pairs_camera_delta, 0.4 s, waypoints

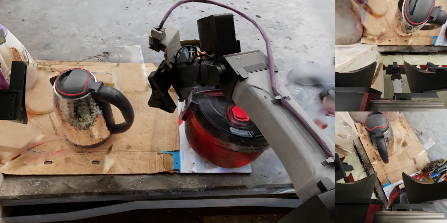R -21 -51 595, -80 2 60, 41 -72 56, 81. L -316 9 458, -10 14 98, 99 1 10, 87. Camera 710, 7 -58 -81

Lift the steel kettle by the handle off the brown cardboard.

R: position x=-41 y=+27 z=+41 rotation rx=+2.4 ry=-11.1 rz=-5.8 grip=-1
